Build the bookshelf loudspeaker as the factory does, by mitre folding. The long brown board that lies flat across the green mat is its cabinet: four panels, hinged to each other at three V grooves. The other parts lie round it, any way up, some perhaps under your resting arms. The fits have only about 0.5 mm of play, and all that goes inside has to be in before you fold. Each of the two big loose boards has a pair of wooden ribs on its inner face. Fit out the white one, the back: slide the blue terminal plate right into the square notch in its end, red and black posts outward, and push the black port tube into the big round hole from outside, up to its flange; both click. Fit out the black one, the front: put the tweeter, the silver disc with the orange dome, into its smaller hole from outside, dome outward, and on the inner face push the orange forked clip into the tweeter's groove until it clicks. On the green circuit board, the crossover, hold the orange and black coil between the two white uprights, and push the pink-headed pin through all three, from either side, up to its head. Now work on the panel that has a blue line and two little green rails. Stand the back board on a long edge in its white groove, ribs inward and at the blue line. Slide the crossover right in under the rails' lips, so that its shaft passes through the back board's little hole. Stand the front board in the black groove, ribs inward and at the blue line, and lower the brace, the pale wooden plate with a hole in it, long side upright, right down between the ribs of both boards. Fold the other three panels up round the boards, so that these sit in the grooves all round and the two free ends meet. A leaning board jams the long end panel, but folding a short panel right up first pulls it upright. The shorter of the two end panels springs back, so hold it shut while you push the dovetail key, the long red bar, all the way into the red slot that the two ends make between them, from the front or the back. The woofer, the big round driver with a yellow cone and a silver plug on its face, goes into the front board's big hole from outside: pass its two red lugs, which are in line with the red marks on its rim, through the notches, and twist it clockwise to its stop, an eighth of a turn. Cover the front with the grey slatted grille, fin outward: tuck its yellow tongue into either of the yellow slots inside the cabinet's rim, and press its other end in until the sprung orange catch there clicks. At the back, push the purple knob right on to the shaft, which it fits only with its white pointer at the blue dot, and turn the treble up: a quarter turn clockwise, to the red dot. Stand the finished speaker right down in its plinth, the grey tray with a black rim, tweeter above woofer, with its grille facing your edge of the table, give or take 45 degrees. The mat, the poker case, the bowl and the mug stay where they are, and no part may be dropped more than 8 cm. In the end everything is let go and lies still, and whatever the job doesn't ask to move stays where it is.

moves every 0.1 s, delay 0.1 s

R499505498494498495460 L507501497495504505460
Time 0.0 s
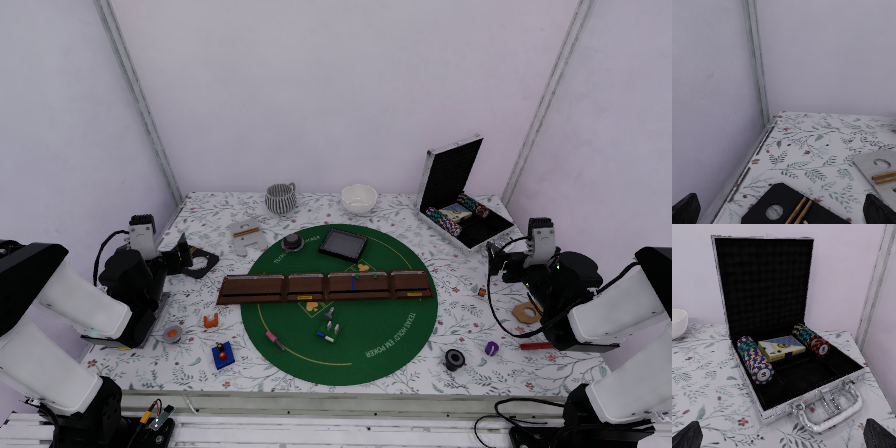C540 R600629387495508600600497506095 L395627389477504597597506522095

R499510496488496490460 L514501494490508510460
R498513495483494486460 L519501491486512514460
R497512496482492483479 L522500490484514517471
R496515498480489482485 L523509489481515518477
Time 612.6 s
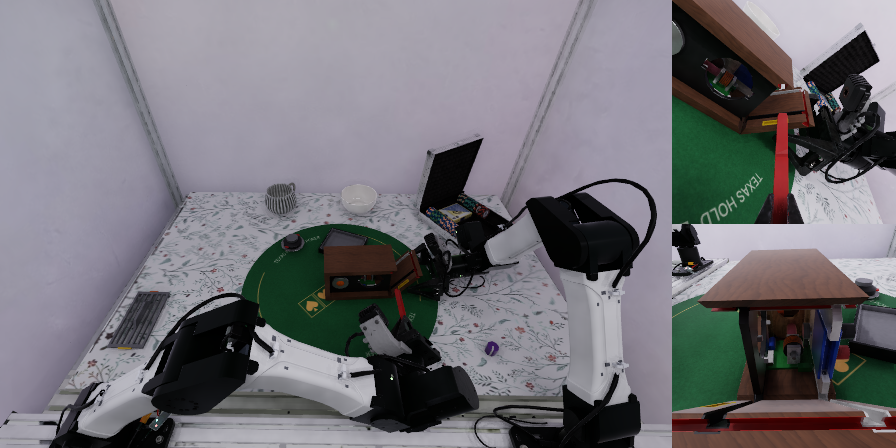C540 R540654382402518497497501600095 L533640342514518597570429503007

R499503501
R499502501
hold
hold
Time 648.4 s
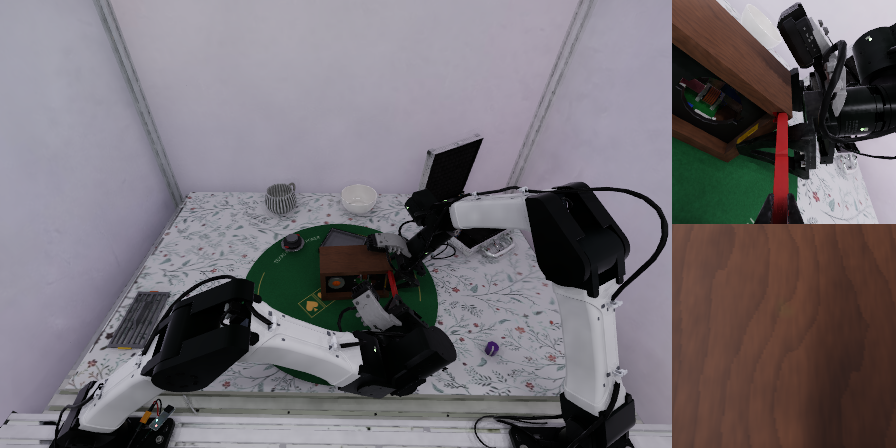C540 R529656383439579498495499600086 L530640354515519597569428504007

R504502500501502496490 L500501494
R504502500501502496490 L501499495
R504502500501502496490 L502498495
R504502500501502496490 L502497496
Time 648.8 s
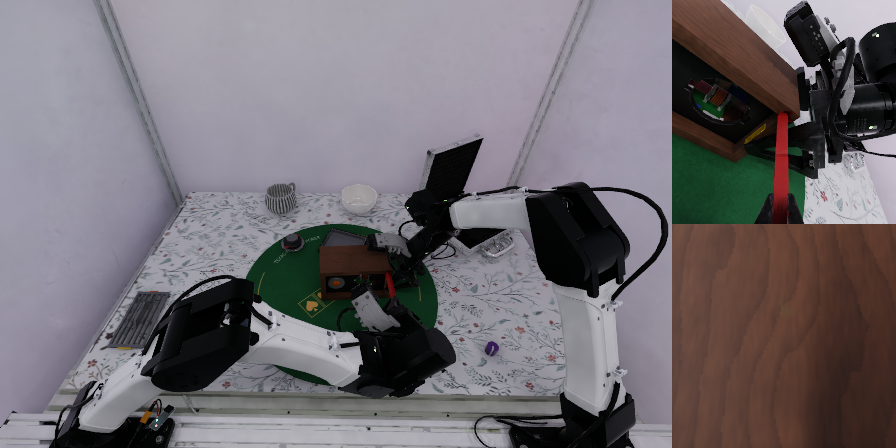C540 R529656383439579498495499600086 L529641354513520597571430505007

R504502500501502496490 L502497497
R504502500501502496490 L502498498
R504502500501502496490
R504502500501502496490
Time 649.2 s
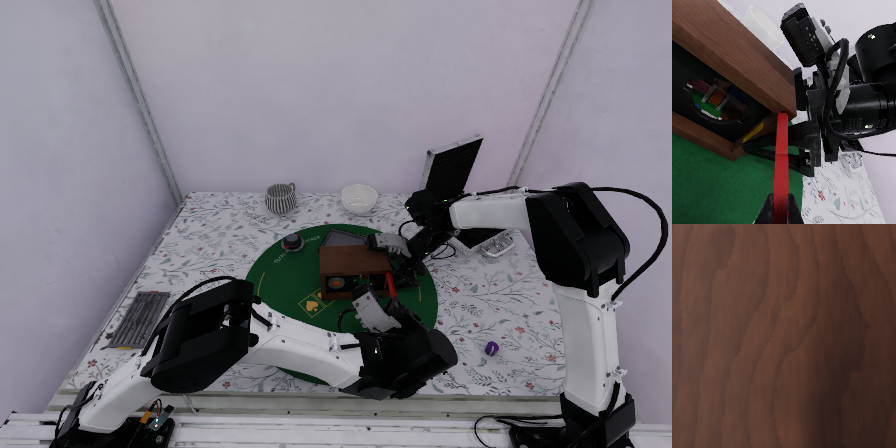C540 R529656383439579498495499600086 L530640353514520597570429504007

R504502500501502496490
R504502500501502496490
R504502500501502496490
R504502500501502496490 L501501502
R504502500501502496490 L501501502
R504502500501502496490 L501501502
R504502500501502496490 L502502501
R504502500501502496490 L502502501
R504502500501502496490 L502502501
R504502500501502496490 L501502501
R504502500501502496490 L501502501
R504502500501502496490 L501502501
R504502500501502496490
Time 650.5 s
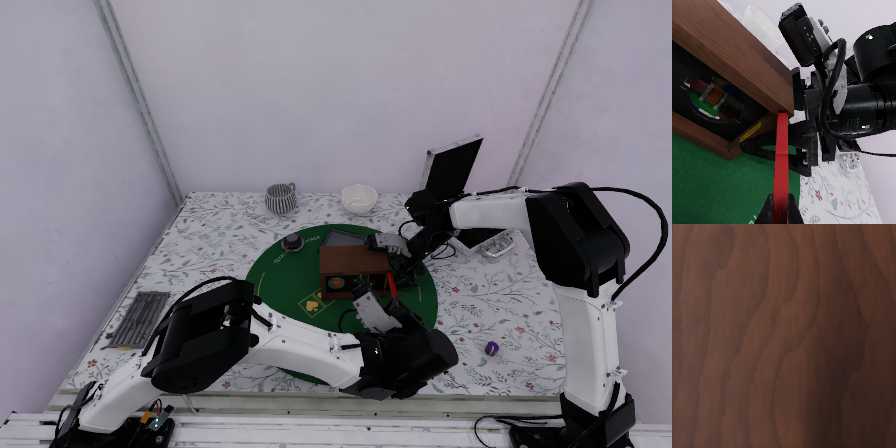C540 R529656383439579498495499600086 L530640353514519597570428504007

R504502500501502496490
R504502500501502496490
R504502500501502496490
R504502500501502496490
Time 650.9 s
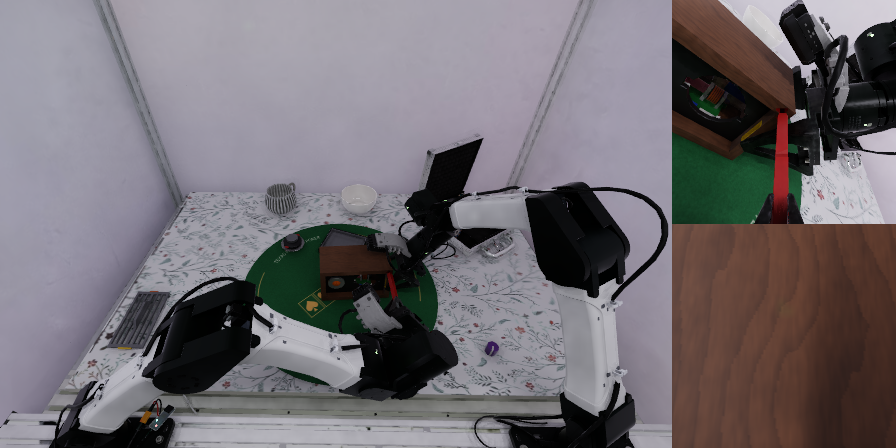C540 R529656383439579498495499600086 L530640353514519597570429504007

R504502500501502496490 L500500501
R504502500501502496490 L499500502
R504502500501502496490 L499500502
R504502500501502496490 L499500503
R504502500501502496490 L499500503
R504502500501502496490 L498501503
R504502500501502496490 L498501503
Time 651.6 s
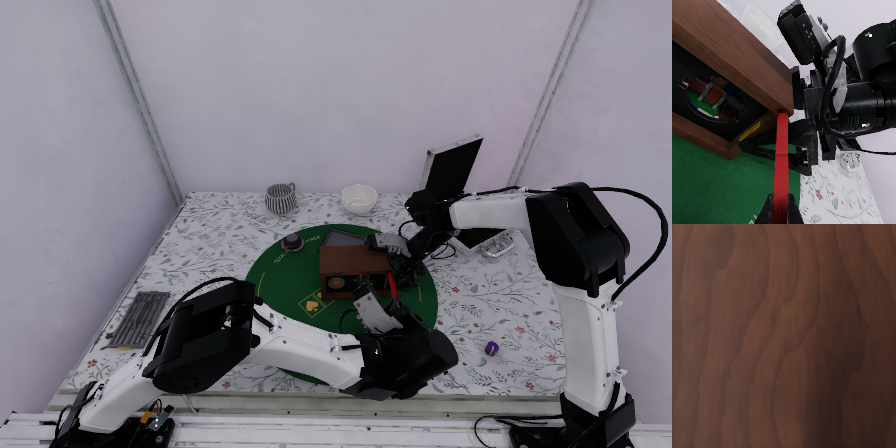C540 R529656383439579498495499600086 L531640353514519597570429504007

R504502500501502496490 L498501503
R504502500501502496490 L498501502
R504502500501502496490 L498501502
R504502500501502496490 L498501501
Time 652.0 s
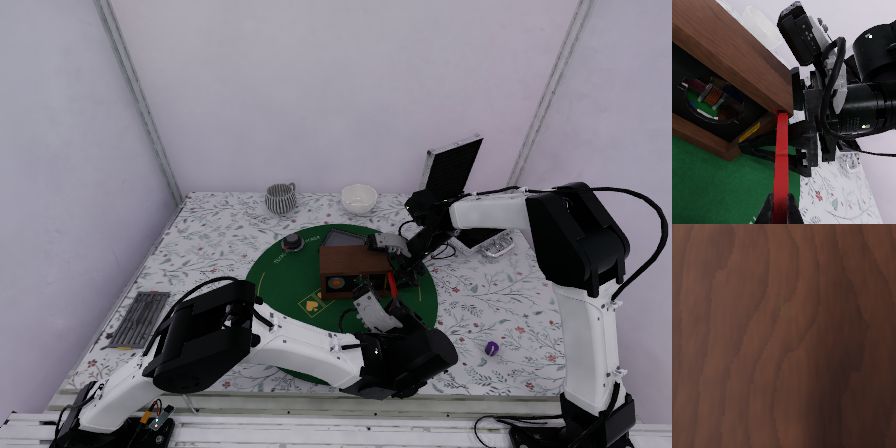C540 R529656383439579498495499600086 L530640354514519597570429504007

R504502500501502496490
R504502500501502496490
R504502500501502496490
R504502500501502496490
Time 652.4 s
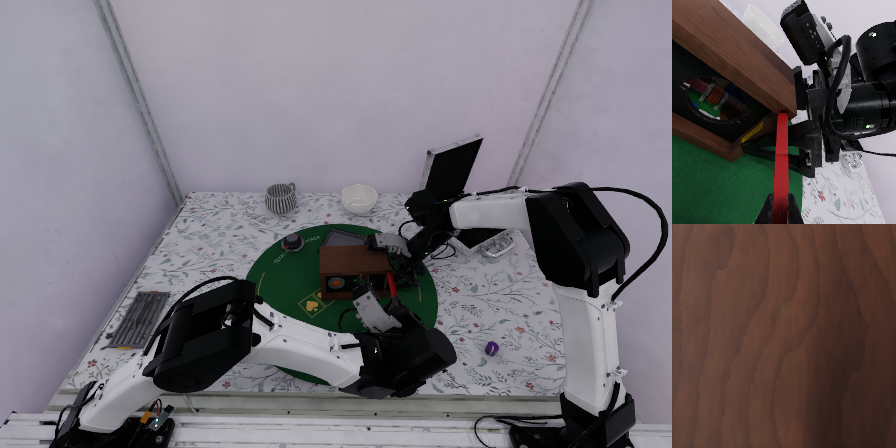C540 R529656383439579498495499600086 L530641354514519597570429504007

R504502500501502496490 L500498500
R504502500501502496490 L500497500
R504502500501502496490 L500497500
R504502500501502496490 L500498500
R504502500501502496490 L500498500
R504502500501502496490 L500498500
R504502500501502496490 L500498500
R504502500501502496490 L500498500
R504502500501502496490 L500498500
R504502500501502496490 L500498500
R504502500501502496490 L500498500
R504502500501502496490 L500498500
R504502500501502496490 L500498500
R504502500501502496490 L500498500
R504502500501502496490 L500498500
R504502500501502496490 L500498500
R504502500501502496490 L500498500
R504502500501502496490 L500497500
R504502500501502496490 L500498500
R504502500501502496490 L500498500
R504502500501502496490 L500498500
R504502500501502496490 L500498500
R504502500501502496490
R504502500501502496490
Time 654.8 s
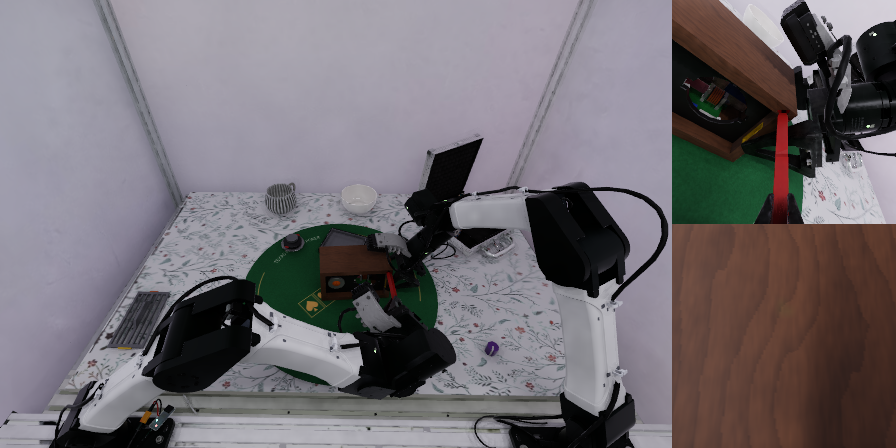C540 R529656383439579498495499600086 L530640354514519597570429504007

R504502500501502496490
R504502500501502496490
R504502500501502496490
R504502500501502496490 L499500500
R504502500501502496490 L499500501
R504502500501502496490 L499500502
R504502500501502496490 L498501502
R504502500501502496490 L499501502
R504502500501502496490
R504502500501502496490
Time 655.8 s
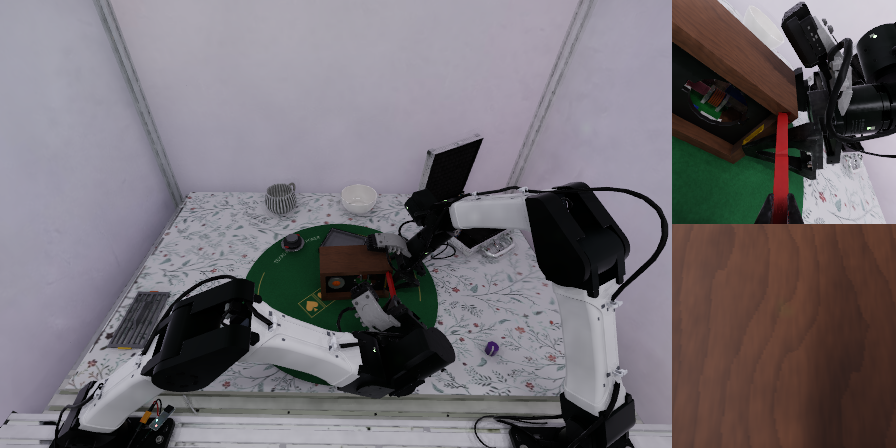C540 R529656383439579498495499600086 L530640354514520597570429504007

R504502500501502496490
R504502500501502496490
R504502500501502496490
R504502500501502496490
R504502500501502496490
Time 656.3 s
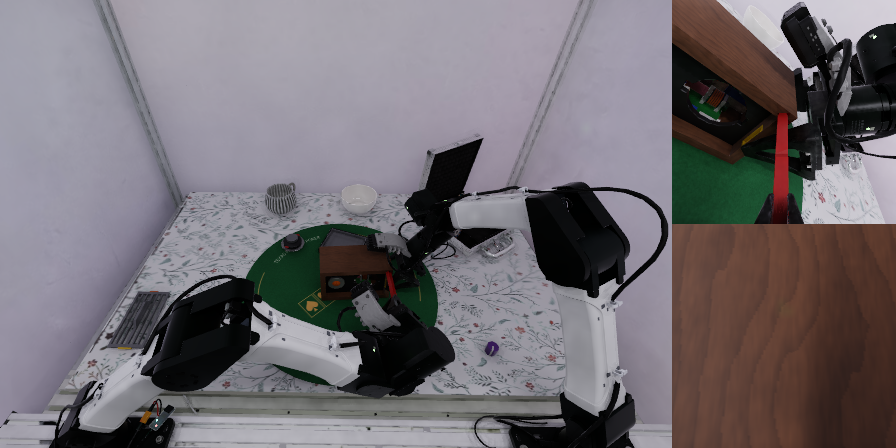C540 R529656383439579498495499600086 L530640355514519597570429504007

R504502500501502496490
R504502500501502496490
R504502500501502496490 L500500501
R504502500501502496490 L500500502
R504502500501502496490 L500500503
R504502500501502496490 L500500503
R504502500501502496490 L500500503
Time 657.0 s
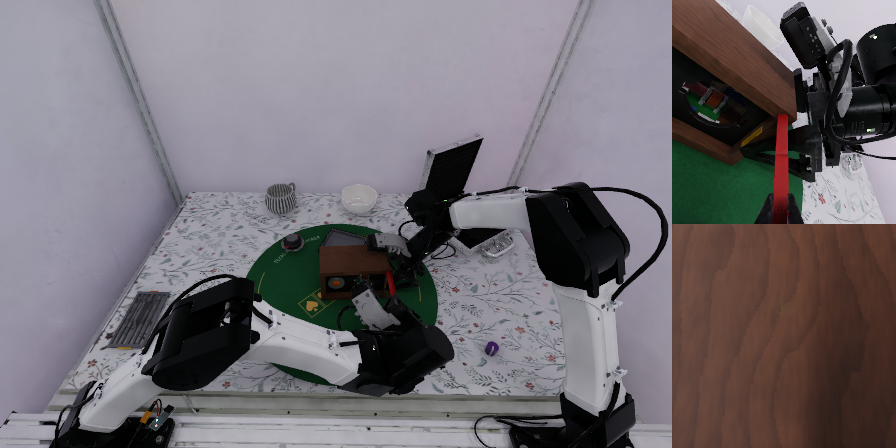C540 R529656383439579498495499600086 L530640355514520597570429504007

R504502500501502496490 L500500503
R504502500501502496490 L500500503
R504502500501502496490 L500500502
R504502500501502496490
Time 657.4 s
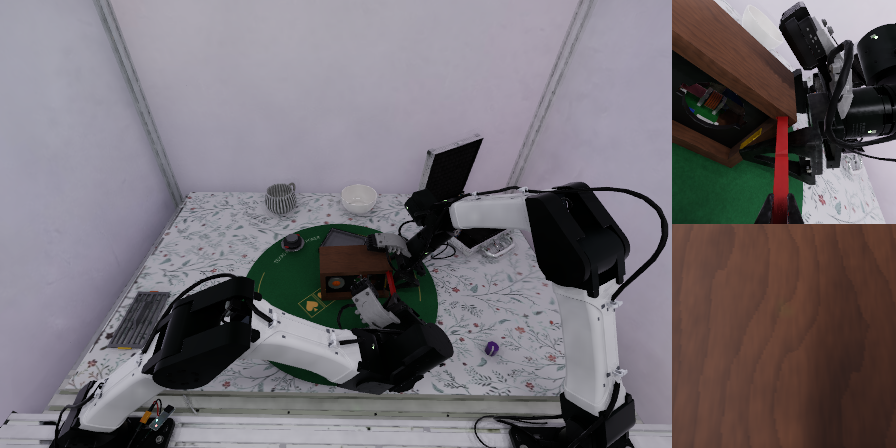C540 R529656383439579498495499600086 L530640356514520597570429504007

R504502500501502496490
R504502500501502496490
R504502500501502496490
R504502500501502496490
R504502500501501496490
R504502500501501496490 L499500503
R504502500501502496490 L499500506500501500494
R504502500501502496490 L499500507
R504502500501501496490 L499500508
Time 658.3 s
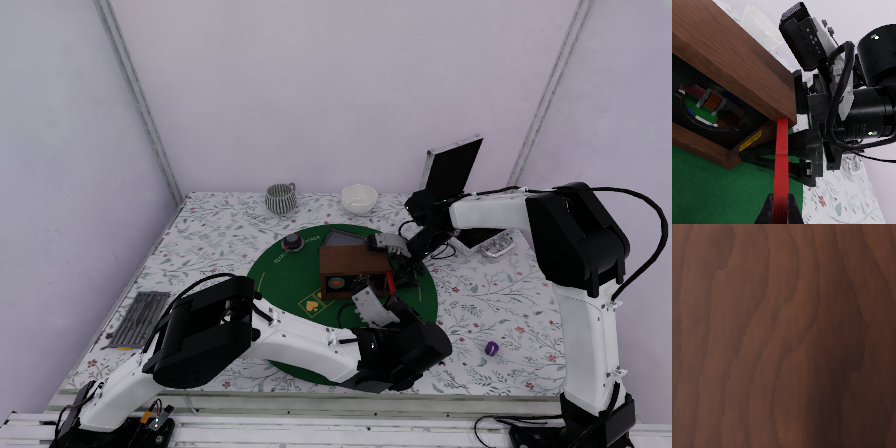C540 R529656383439579498495499600086 L530640357515519597570429504007

R504502500501502496490 L499499509
R504502500501502496490 L499499507
R504502500501502496490 L499499508
R504502500501501496490 L499500508
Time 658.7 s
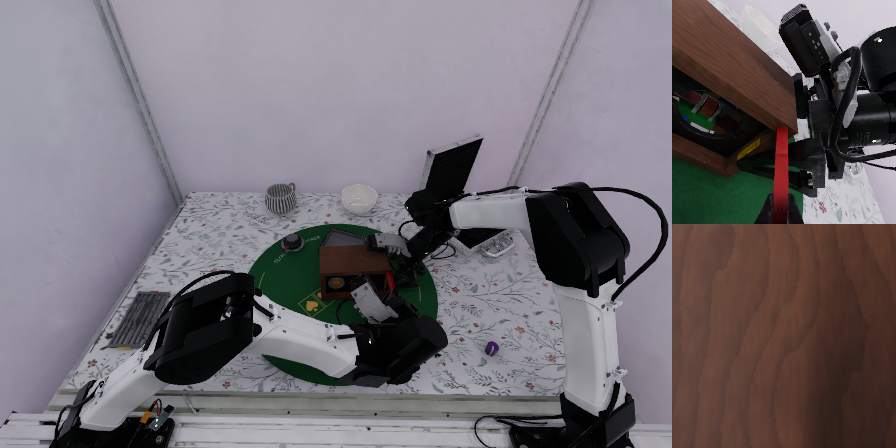C540 R529656383439579498495499600086 L530640359515520597570429503007

R504502500501502496490 L500500507
R504502500501502496490 L500500507
R504502500501502496490 L500500507
R504502500501502496490 L500500506
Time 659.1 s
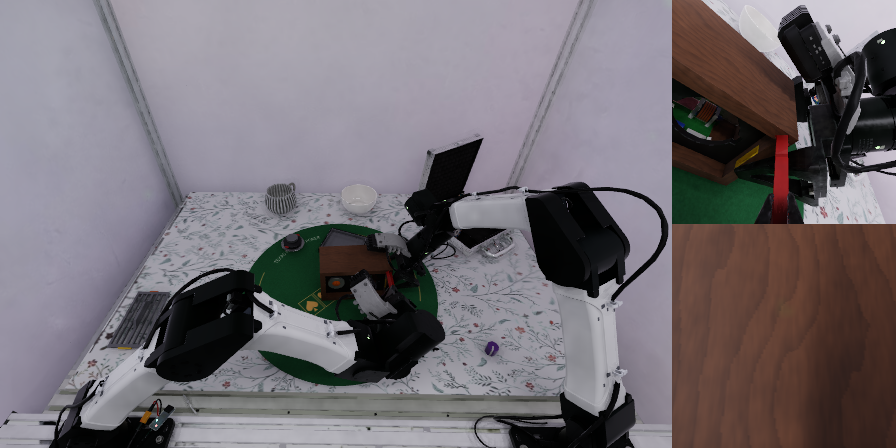C540 R529656383439579498495499600086 L529640361515520597570429503007

R504502500501502496490 L500500505
R504502500501502496490 L500500505
R504502500501501496490 L500500504
R504502500501502496490 L500500504
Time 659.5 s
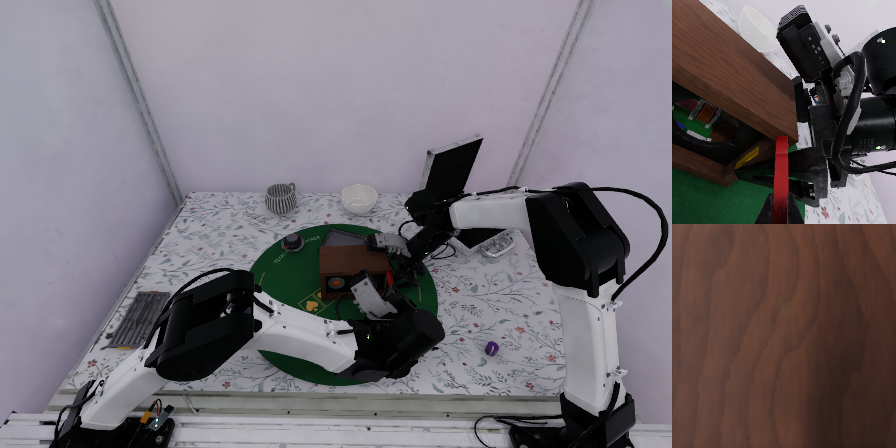C540 R529656383439579498495499600086 L529640361515520597571430503007

R504502500501502496490 L500500504
R504502500501501496490 L500500504
R504502500501502496490 L500500504
R504502500501502496490 L500500502
R504502500501501496490
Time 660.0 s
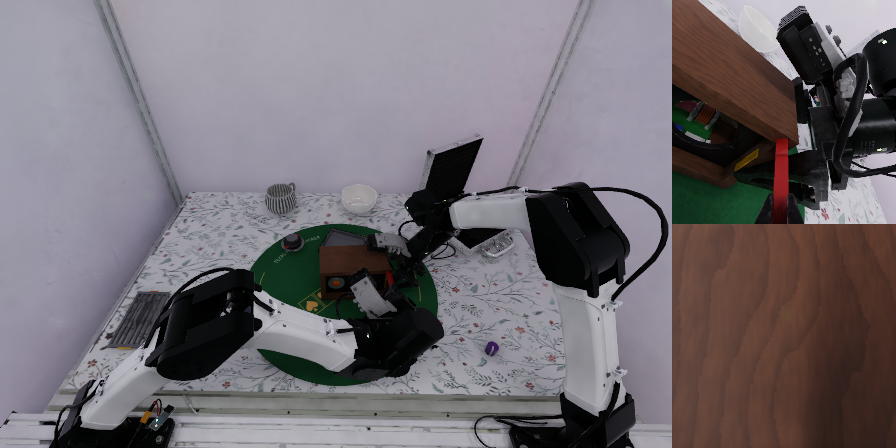C540 R529656383439579498495499600086 L529640362515520597571429503007

R504502500501502496490
R504502500501501496490 L500500501500499500514
R504502500501501496490 L500500501500499500512
R504502500501502496490 L500500501500499500511
R504502500501502496490 L502501497
R504502500501502496490 L504501492
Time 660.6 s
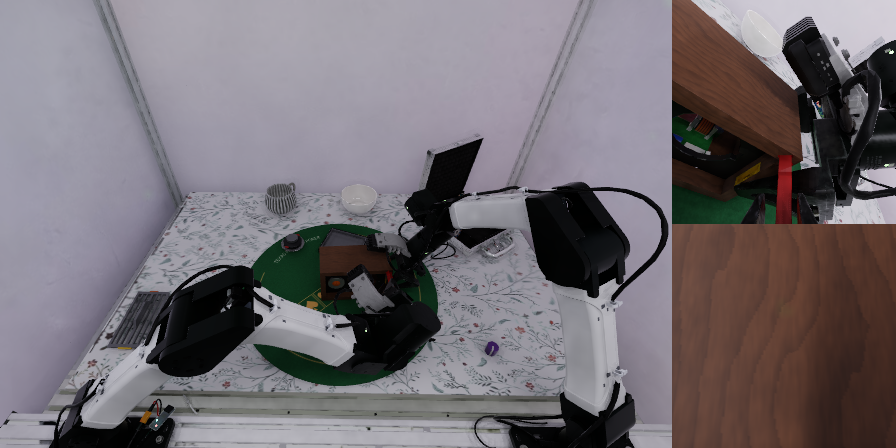C540 R529656383439579498495499600086 L528640365513520597570429505019

R504502500501501496490 L505501491
R504502500501501496490 L504502492
R504502500501501496490 L502502494
R504502500501502496490 L501504495
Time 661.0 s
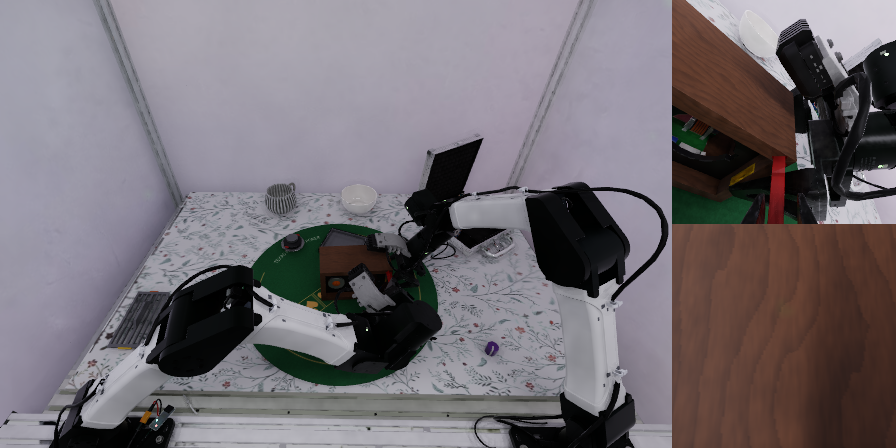C540 R529656383439579498495499600086 L529639364514519597570428504019

R504502500501502496490 L499505497
R504502500501501496490 L498504500
R504502500501501496490 L498503501
R504502500501502496490 L498502501
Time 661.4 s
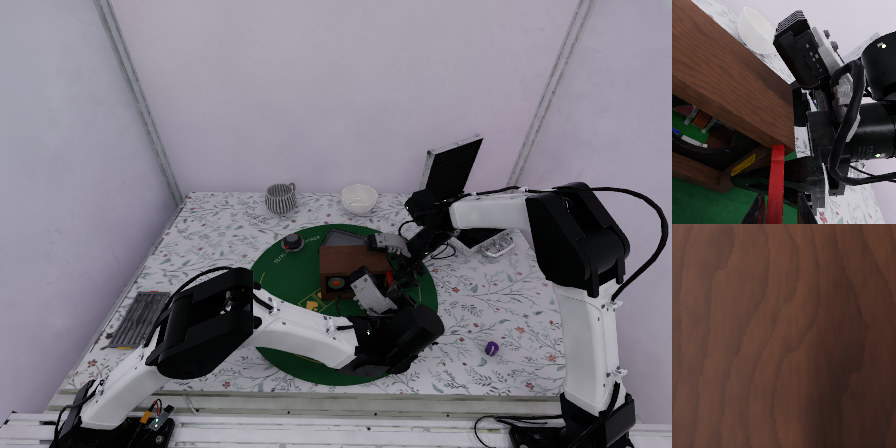C540 R529656383439579498495499600086 L529640363515520597571429504019

R504502500501501496490 L499502501
R504502500501501496490 L499502501
R504502500501501496490
R504502500501502496490
R504502500501502496490 L500502500
R504502500501501496490 L500502500
R504502500501502496490 L500502500
R504502500501501496490 L500502500
R504502500501502496490
R504502500501502496490
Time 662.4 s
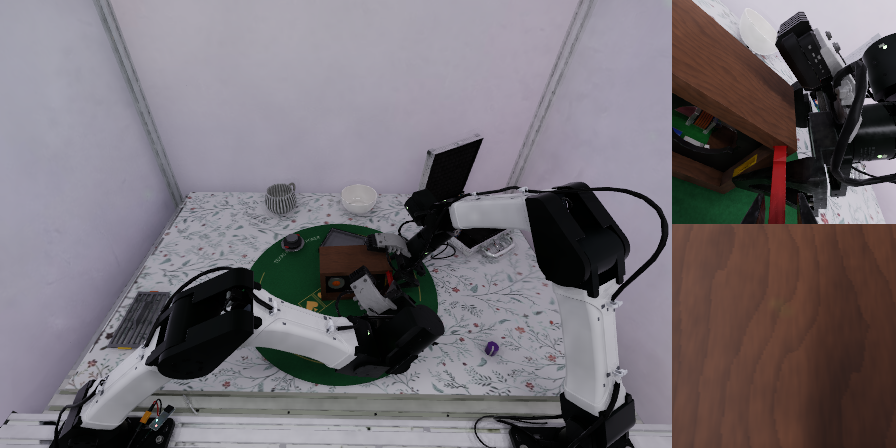C540 R529656383439579498495499600086 L529640363514520597571429504019

R504502500501502496490
R504502500501501496490 L500499493
R504502500501501496490 L499498488
R504502500501502496490 L499498485
R504502500501502496490 L498498486
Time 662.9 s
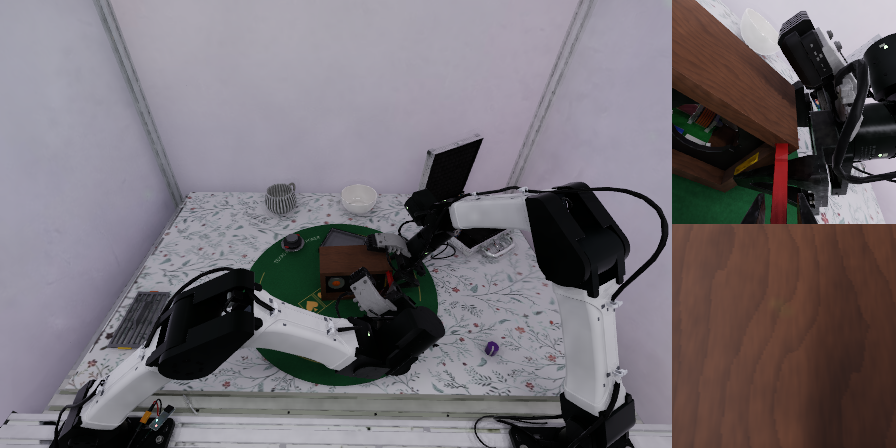C540 R529656383439579498495499600086 L529640361514520597570429504019

R504502500501501496490 L497497488500501501500
R504502500501501496490 L495496491
R504502500501502496490 L494495491
R504502500501502496490 L492494491
